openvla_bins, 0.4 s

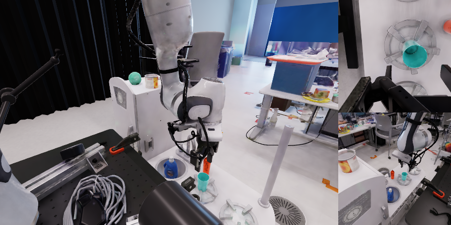R 136 210 665, 0 91 42, 74 -28 61, 71. Camera 619, 0 -90 -43

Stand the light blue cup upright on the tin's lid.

128 127 128 128 128 128 208
